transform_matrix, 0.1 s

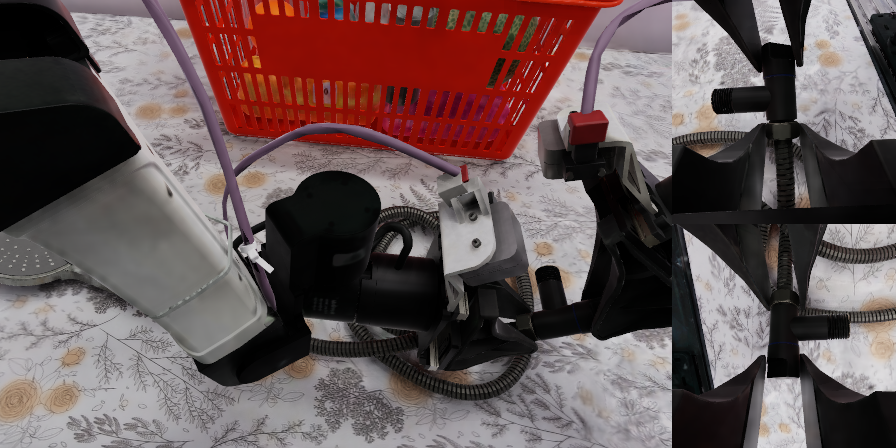R 201 -178 114, -10 56 -82, 98 -10 -19, 26. L 198 -130 76, 1 -100 -8, -100 -1 -2, 27. Camera -7 18 455, 62 4 -78, 9 -100 2
right matrix: 0.184 0.977 -0.104 0.201 0.823 -0.095 0.560 -0.178 0.537 -0.189 -0.822 0.114; gripper: 0.026
left matrix: -0.021 -1.000 0.014 0.198 -0.076 -0.012 -0.997 -0.130 0.997 -0.022 -0.075 0.076; gripper: 0.027

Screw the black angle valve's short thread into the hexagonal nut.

right matrix: 0.182 0.976 -0.117 0.197 0.838 -0.092 0.538 -0.183 0.515 -0.196 -0.835 0.111; gripper: 0.000
left matrix: -0.002 -1.000 0.021 0.199 -0.084 -0.021 -0.996 -0.127 0.996 -0.004 -0.084 0.071; gripper: 0.016
